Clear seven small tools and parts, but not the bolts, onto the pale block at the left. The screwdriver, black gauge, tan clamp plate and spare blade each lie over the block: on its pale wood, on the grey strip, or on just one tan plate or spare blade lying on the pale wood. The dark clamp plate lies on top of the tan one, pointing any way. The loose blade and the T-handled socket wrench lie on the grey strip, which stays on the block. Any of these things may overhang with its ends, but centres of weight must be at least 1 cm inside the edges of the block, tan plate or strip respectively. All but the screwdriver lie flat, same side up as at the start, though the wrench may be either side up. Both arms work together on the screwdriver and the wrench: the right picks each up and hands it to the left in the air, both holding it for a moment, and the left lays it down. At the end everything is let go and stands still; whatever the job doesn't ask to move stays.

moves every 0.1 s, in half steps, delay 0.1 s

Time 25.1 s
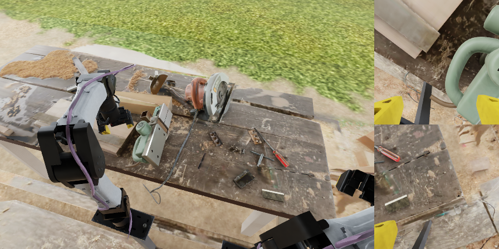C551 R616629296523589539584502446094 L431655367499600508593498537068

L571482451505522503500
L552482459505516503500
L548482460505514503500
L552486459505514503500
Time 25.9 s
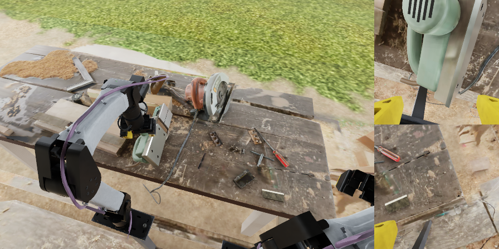C551 R616629296523589539584502446094 L455653359502600508599497510068

L562504465505518503500
L547502473507512503500
L544502478509512502500
L549506483509512502500
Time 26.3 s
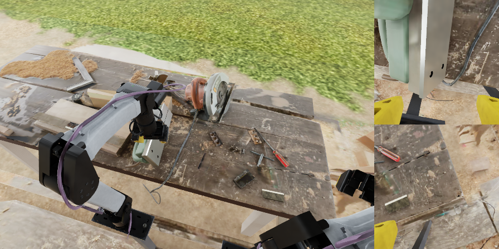C551 R616629296523589539584502446094 L467655354502600506600498498068

L563510482511518502500
L548508487508512500500
L547514491508512500500
L554514492509514502500
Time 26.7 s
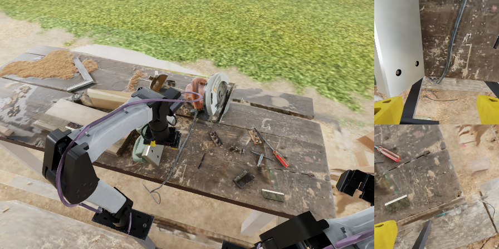C551 R616629296523589539584502446094 L477657350503600507599498486068

L567518487509518502500
L552512492508514500500
L551508497510512498500
L557506499511514495500
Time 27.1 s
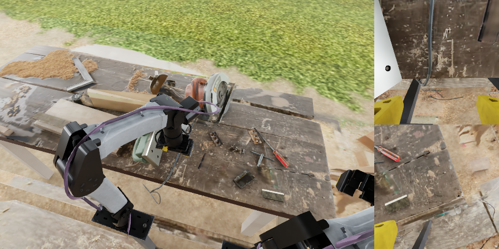C551 R616629296523589539584502446094 L488661347502600506597499474068

L573508496509518496500
L562502500511516495500
L564498504511514493500
L566498503511516493500
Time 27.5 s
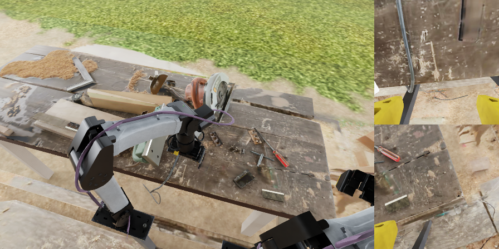C551 R616629296523589539584502446094 L498665344502600505593500464068

L580502498511520493500
L562500502511516493500
L562500502511518493500
L568498503511520493500
